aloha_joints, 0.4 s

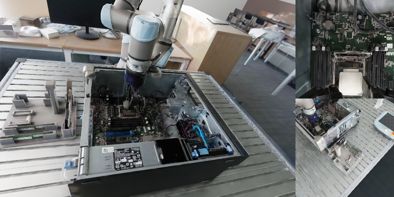R joints 59 -102 141 -129 -91 59, 334 -50 75, 0 0 -100, 100 0 0, 42. Camera 774 -177 505, -70 31 -64, 22 95 22
[1.021, -1.787, 2.470, -2.253, -1.582, 1.028, 0.49]

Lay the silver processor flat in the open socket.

[1.024, -1.742, 2.501, -2.331, -1.582, 1.030, 0.29]
